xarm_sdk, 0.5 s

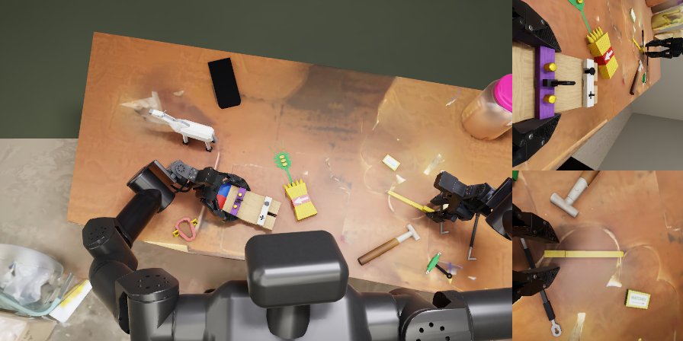R 322 -511 33, 13 22 -97, 88 -48 0, 38. L 338 76 25, -30 -81 -51, -94 35 0, 92. Camera 13 58 1315, 32 -1 -95, -1 -100 1
right.set_servo_cartesian([321.6, -511.5, 33.1, 179.7, -14.8, 61.3])
right.set_gripper_position(317)
left.set_servo_cartesian([337.6, 76.2, 25.3, -180.0, -59.5, -110.4])
left.set_gripper_position(760)

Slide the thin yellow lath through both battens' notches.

right.set_servo_cartesian([320.8, -511.0, 24.7, 179.7, -14.7, 61.3])
right.set_gripper_position(311)
left.set_servo_cartesian([337.9, 76.4, 25.3, -180.0, -59.5, -110.3])
left.set_gripper_position(425)
